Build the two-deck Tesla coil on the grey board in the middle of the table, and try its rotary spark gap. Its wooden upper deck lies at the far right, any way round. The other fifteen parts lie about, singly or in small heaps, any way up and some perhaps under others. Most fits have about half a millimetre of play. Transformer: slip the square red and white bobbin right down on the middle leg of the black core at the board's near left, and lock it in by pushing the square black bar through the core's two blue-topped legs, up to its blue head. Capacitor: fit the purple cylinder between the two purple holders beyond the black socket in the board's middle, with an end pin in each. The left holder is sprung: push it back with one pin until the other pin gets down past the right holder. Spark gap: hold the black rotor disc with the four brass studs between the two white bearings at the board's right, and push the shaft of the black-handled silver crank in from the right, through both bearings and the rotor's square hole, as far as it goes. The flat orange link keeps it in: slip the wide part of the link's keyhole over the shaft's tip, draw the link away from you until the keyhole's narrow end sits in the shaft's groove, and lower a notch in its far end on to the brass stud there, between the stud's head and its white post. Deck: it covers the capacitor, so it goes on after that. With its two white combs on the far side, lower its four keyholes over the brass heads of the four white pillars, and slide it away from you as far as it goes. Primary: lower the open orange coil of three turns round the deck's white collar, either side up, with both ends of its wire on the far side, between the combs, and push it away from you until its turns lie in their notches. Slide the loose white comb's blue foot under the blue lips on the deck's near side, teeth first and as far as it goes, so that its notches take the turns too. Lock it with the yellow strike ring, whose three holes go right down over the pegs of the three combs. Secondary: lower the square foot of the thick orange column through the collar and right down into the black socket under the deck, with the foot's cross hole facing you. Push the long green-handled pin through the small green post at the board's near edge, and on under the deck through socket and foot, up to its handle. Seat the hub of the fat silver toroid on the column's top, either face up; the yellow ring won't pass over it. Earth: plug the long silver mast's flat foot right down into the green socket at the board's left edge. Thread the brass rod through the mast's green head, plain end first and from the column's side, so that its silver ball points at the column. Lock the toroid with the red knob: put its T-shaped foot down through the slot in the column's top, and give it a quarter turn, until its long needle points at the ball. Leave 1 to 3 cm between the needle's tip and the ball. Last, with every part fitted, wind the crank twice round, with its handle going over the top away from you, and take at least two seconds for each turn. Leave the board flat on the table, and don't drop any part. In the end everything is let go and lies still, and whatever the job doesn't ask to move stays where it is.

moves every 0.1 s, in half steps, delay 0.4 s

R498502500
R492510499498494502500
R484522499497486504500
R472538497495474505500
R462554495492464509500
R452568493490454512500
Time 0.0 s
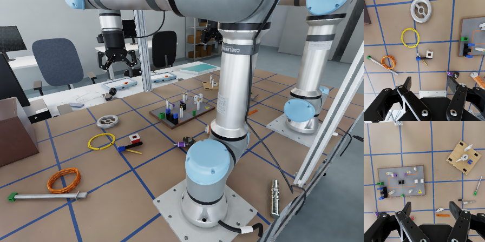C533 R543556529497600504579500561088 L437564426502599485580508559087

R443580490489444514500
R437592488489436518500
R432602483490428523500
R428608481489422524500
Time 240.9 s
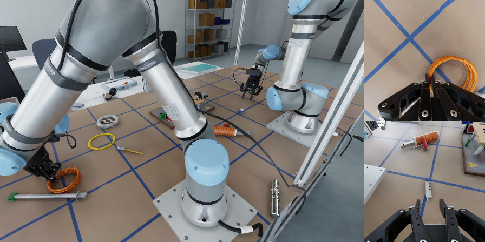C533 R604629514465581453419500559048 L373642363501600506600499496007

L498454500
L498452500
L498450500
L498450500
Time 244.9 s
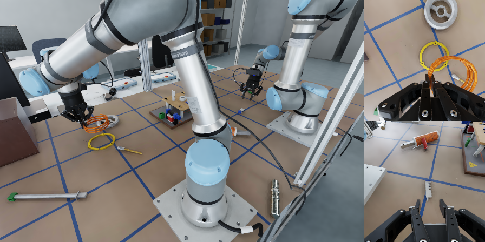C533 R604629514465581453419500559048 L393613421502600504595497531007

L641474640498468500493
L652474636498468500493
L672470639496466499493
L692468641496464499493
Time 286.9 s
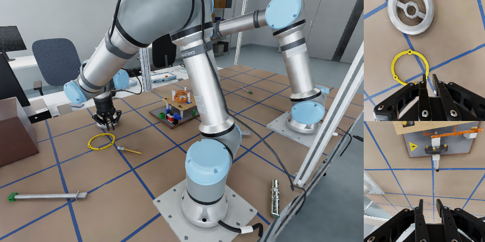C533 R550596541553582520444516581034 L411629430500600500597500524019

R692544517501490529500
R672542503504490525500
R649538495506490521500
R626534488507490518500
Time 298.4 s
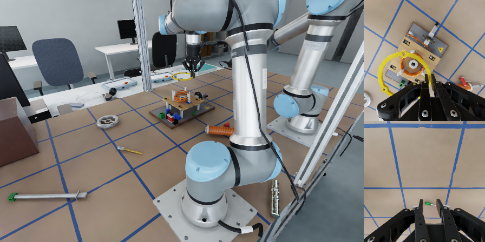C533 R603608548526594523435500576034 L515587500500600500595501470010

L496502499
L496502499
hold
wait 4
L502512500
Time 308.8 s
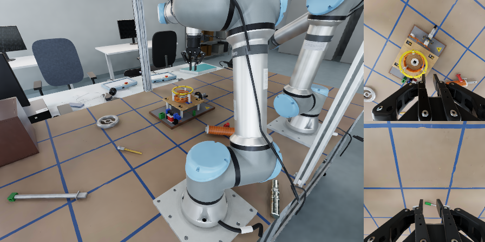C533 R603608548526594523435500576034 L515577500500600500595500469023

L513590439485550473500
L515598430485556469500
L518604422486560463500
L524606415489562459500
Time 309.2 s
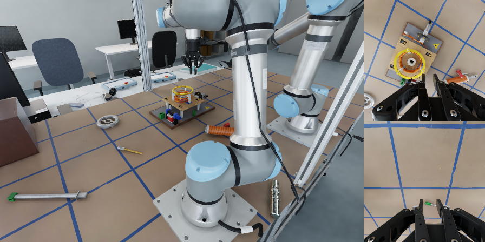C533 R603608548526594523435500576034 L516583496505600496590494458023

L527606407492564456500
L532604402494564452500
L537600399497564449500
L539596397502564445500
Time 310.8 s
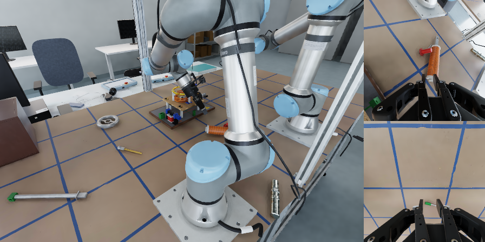C533 R603608548526594523435500576034 L533623454558576470498465406023

L511510482506506487500
L506506489503504492500
L503504492
L501502496
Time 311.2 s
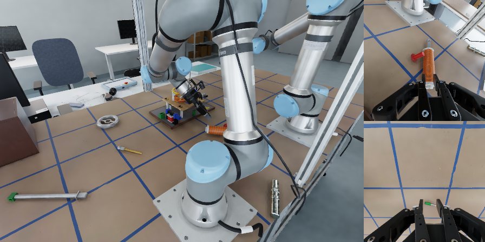C533 R603608548526594523435500576034 L537626448565570470486472405023

L501502496
hold
hold
hold
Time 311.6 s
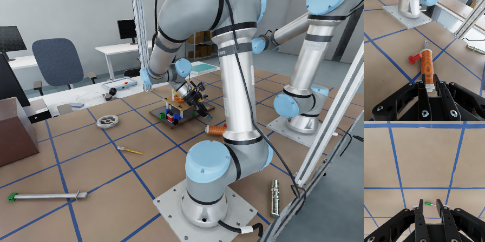C533 R603608548526594523435500576034 L538626447567568470484474405023

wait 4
L507508497500500500539
L515516495500500500539
L522526492500500500539
L524526492500500500539
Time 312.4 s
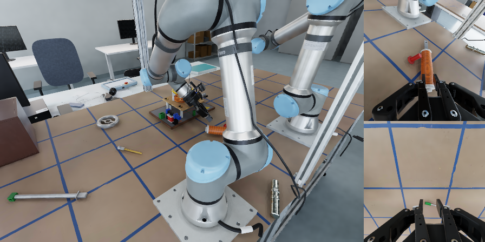C533 R603608548526594523435500576034 L538626447567568470483474405023

L526528491500500500528
L528528489500500500512
L531530487
L531530487
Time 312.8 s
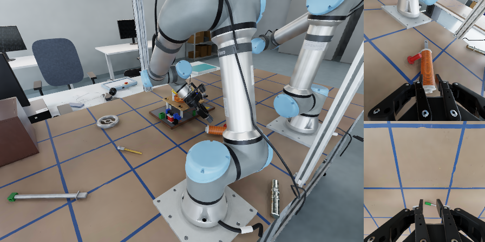C533 R603608548526594523435500576034 L539628446567568470484474405050

L528528489
L526526489
L524524490
L520520491
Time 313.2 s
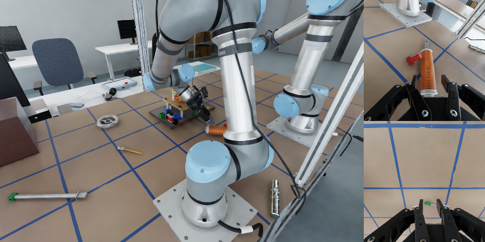C533 R603608548526594523435500576034 L543632445567568470484474405062

L518518493
L516516493
L515514495
L515514495
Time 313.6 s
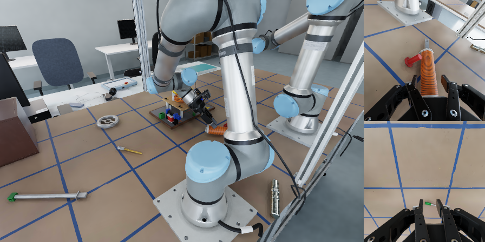C533 R603608548526594523435500576034 L546635443567568470484474405062

L515512495
L513512494
L511510496
L511510496
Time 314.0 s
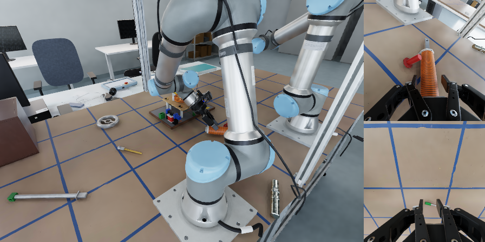C533 R603608548526594523435500576034 L547637442567568470484474405062

L509508498
L509508498
L509506498
L507506497
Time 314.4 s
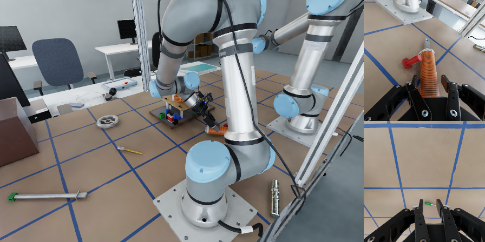C533 R603608548526594523435500576034 L549638442567568470484474405062

L507506497
L507506497
L507506497
L507506497
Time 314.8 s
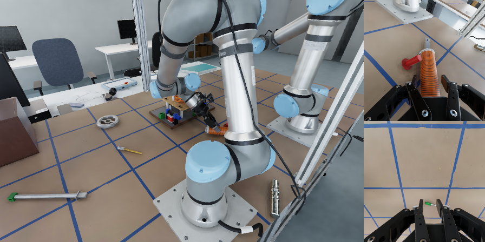C533 R603608548526594523435500576034 L550639442567568470484474405062

L507506497
L507506497
L509506498
L508506499
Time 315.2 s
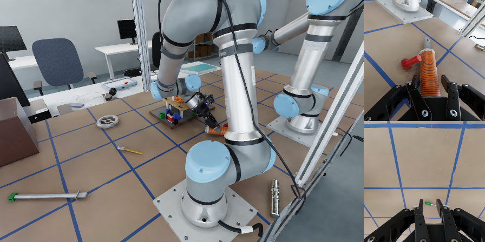C533 R603608548526594523435500576034 L550640441567568470484474405062

L506506499
L504504499
L504502499
hold
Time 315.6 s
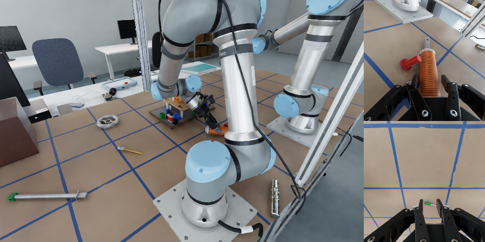C533 R603608548526594523435500576034 L551640441567568470484474405062

hold
hold
hold
hold
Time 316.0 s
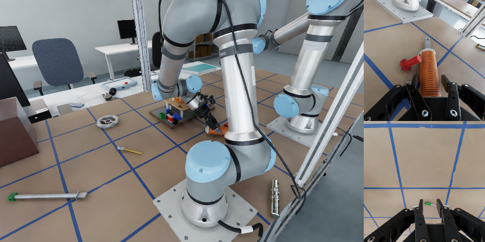C533 R603608548526594523435500576034 L552641441567568470484474405062

hold
L500500500502500500460
L498500502502500500460
L498500502500500500460
hold
L498498500500500500460
L498498500500500500460
L498500500500500500460
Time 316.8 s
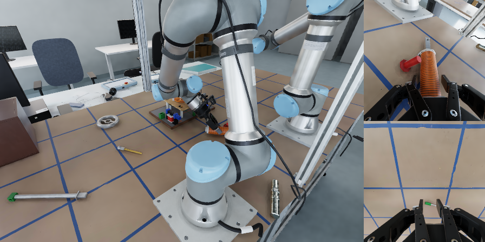C533 R603608548526594523435500576034 L552641441567568470484474405050

L500500500500500500460
hold
hold
hold
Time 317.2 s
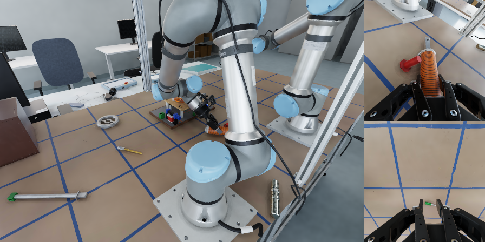C533 R603608548526594523435500576034 L552641441567568470483474405044

hold
L500488500
L500476500
L500464500
L500456500
L500460500
L500460500
L502458500
L502456500
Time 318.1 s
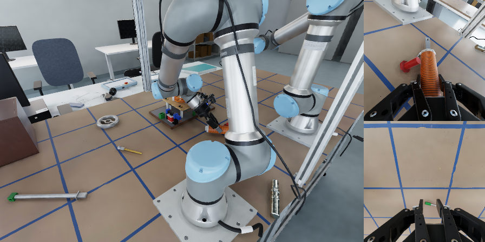C533 R603608548526594523435500576034 L551638441567568470483474405044

L502452500
L502450500
L500450500
L500456500
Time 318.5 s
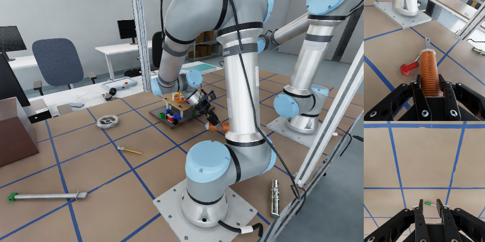C533 R603608548526594523435500576034 L551633441567568470483474405044

L500468500
L500480500
L500488500
L500494500
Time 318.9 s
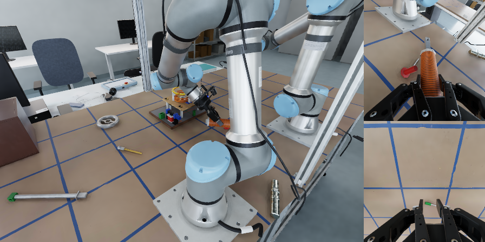C533 R603608548526594523435500576034 L551627441567568470483474405044

hold
hold
hold
hold
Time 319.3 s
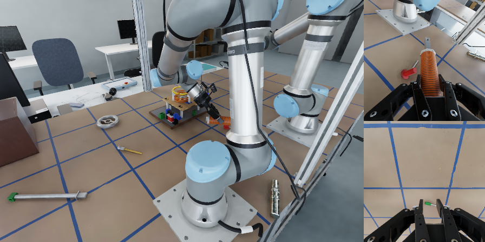C533 R603608548526594523435500576034 L551625441567568470483474405044

hold
L493498507503502505490
L473486528512512514490
L440466560521524528490
L404432600534540547490
L371388641547552566490
L344336677558560582490
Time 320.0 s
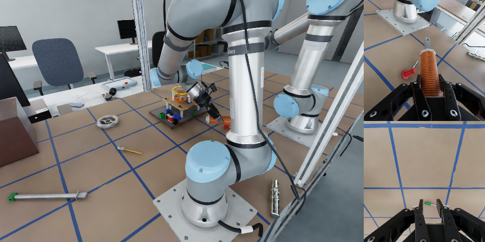C533 R603608548526594523435500576034 L551624441566569470483475405044

L374356646549548566490
L367308661553548575490
L405350617539534554490
L397296632545534565490
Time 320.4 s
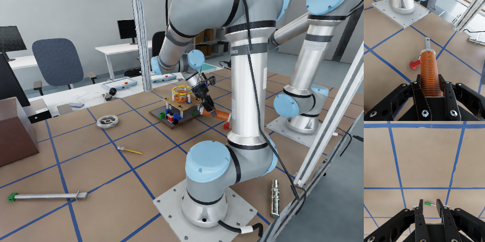C533 R603608548526594523435500576034 L539616454545585472471484406044

L423338598534524549490
L413282610542526560490
L413238610545526567490
L429280587537520555490
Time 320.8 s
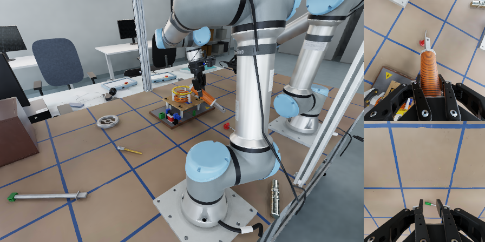C533 R603608548526594523435500576034 L524596471515598485457493410044

L435260578539518556490
L446274559536514549490
L457306545529510540490
L470360529521508528490
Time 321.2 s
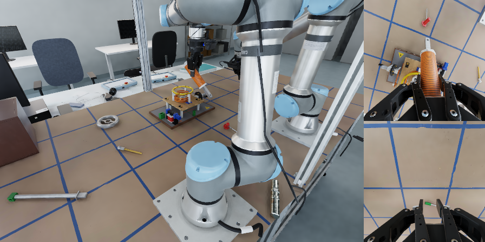C533 R603608548526594523435500576034 L514570485489599502448496414044

L483412517513504519490
L490452508506502509490
L495476503503502505490
L498488502
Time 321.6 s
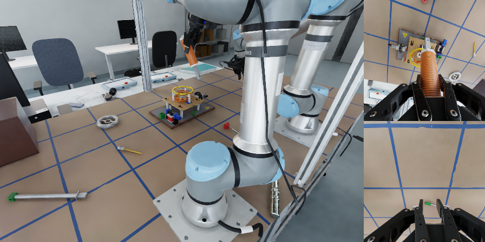C533 R603608548526594523435500576034 L507545492471594516444497417044

L500494500
hold
hold
hold
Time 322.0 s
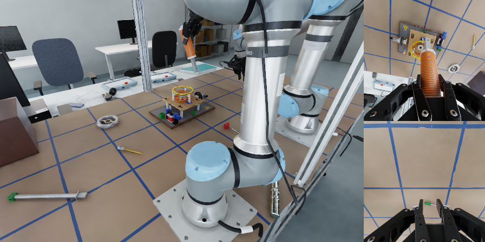C533 R603608548526594523435500576034 L506540493468593519444497417044

hold
L499506504502500502490
L493522515503500505490
L488546532508500510490
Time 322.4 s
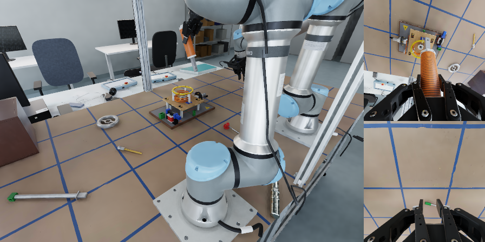C533 R603608548526594523435500576034 L506539493467593519443497418044

L481572549511502516490
L476600563516502521490
L473620568520502526490
L472634564521502528490
L474638554523502531490
L477638538523500531490
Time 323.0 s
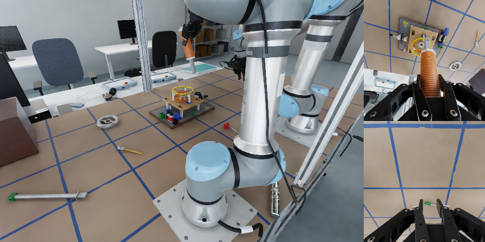C533 R603608548526594523435500576034 L505544497463590523443498418044

L480628523523500529490
L484614509520498526490
L488594500518498522490
L491570494513498517490
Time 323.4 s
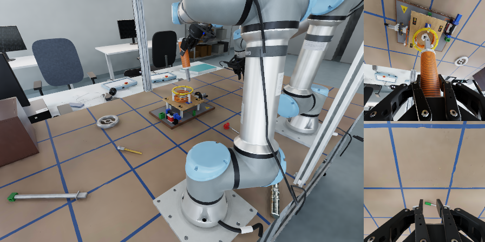C533 R603608548526594523435500576034 L501560505453582532443499418044

L495548495508498512490
L497530495505500507490
L498518498
L498512498
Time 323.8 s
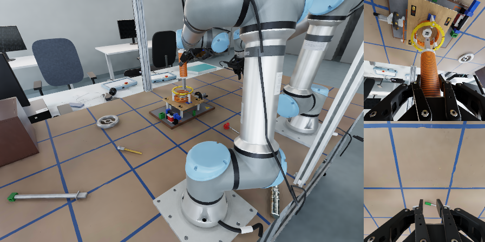C533 R603608548526594523435500576034 L499572506444574538443500418044

L500510498
L500508500
L500508500
L500504500
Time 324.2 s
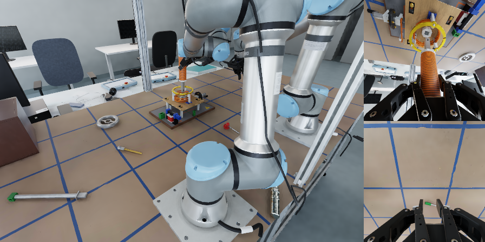C533 R603608548526594523435500576034 L499575506442571540443500418044

hold
hold
hold
hold
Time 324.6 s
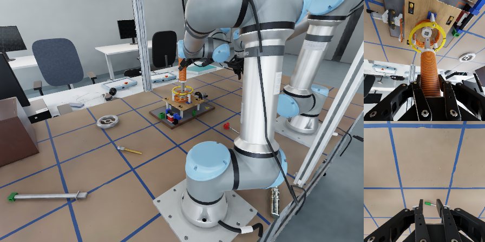C533 R603608548526594523435500576034 L499576506442571540443500418044

R492502501498500502500
R470508499493496507500
R436518496485494516500
R394526491475490526500
R351534483463486536500
R314536474455484545500
R281534462446482553500
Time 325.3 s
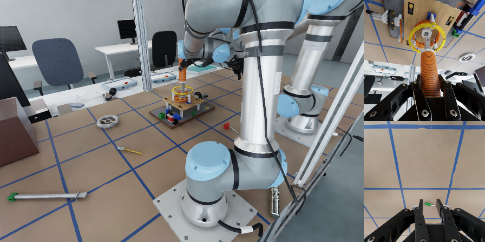C533 R601608548524595521435500576034 L499576505442571540443500418044

R259526452441482558500
R246514445438482562500
R240502440436484563500
R245488439436488563500
